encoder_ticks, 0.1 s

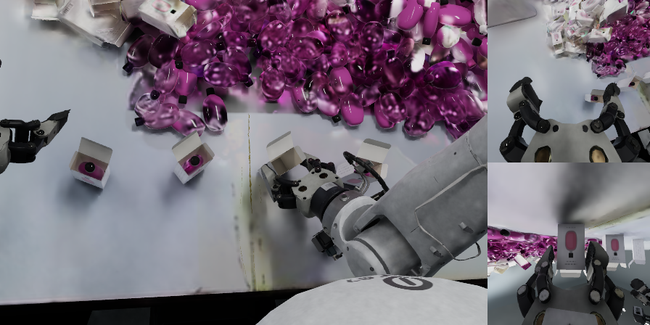R joints -164 97 108 -121 -102 -24 60, 302 -45 46, 57 33 -75, -50 86 -1, 63. L joints 109 -79 -121 -132 50 -30 -61, 358 338 209, 78 -25 -58, -29 -96 2, 120. Camera 151 204 854, 19 -22 -96, -4 -98 21
183,3152,3274,667,885,1771,2732,63,3288,1145,672,541,2622,1711,1359,120

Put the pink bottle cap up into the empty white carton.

272,3141,3308,597,905,1765,2667,64,3288,1145,672,541,2622,1711,1359,120
